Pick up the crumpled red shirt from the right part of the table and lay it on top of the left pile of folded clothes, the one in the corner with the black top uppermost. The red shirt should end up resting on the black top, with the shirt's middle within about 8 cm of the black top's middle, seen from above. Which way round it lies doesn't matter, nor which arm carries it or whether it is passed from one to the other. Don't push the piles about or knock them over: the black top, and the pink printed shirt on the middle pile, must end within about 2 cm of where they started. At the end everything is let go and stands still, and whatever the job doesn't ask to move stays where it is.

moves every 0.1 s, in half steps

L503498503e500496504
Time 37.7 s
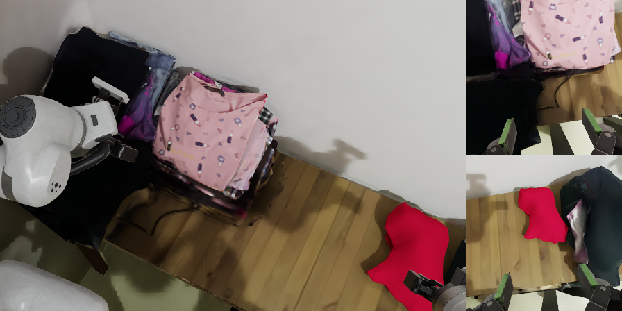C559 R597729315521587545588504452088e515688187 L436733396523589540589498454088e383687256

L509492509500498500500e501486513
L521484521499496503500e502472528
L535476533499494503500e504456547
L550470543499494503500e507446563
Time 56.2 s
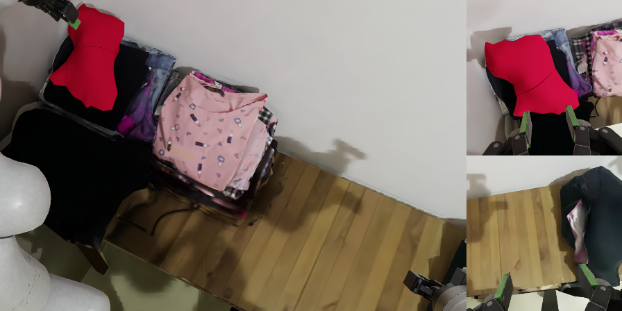C559 R597729315521587545588504452088e515688187 L405703463521594527586495449050e404661327

hold
hold
hold
hold
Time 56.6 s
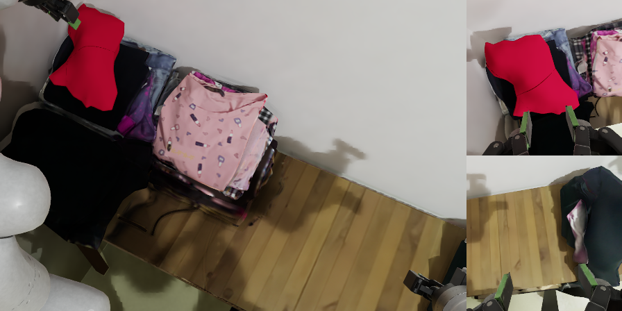C559 R597729315521587545588504452088e515688187 L405703463521594527586495449050e404661327

done
